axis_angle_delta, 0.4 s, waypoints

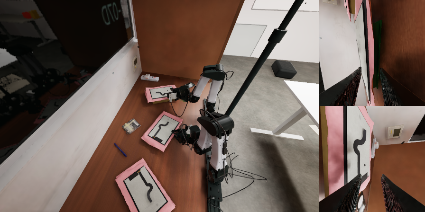R 336 -369 114, 73 -63 -27, 13 -25 96, 40. L 257 6 41, 83 -39 -40, -36 17 -92, 36. Camera 257 492 835, 15 -67 -73, -98 -21 0

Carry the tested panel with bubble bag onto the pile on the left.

right position: 0.0 0.0 0.0; rotation: 0.00 -0.23 0.97 0.7
left position: 0.7 -0.3 -0.2; rotation: -0.45 -0.06 0.89 0.8; gripper: 3.3
